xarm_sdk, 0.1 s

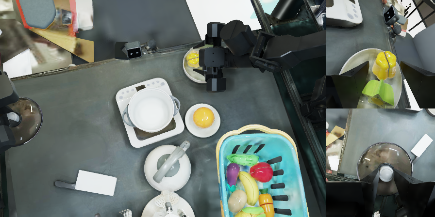R -139 -299 188, -4 22 -98, 97 22 1, 23. L -234 181 48, -49 -55 -67, -87 22 45, 59. Camera 119 -29 781, -30 9 -95, 27 96 1
right.set_servo_cartesian([-138.7, -299.1, 188.4, 179.3, -12.6, 103.1])
right.set_gripper_position(228)
left.set_servo_cartesian([-234.3, 180.9, 47.6, 146.2, -35.9, -82.7])
left.set_gripper_position(580)

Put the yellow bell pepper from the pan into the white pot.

right.set_servo_cartesian([-138.6, -299.2, 188.4, 179.3, -12.6, 103.1])
right.set_gripper_position(166)
left.set_servo_cartesian([-236.4, 178.1, 44.5, 146.2, -36.0, -82.8])
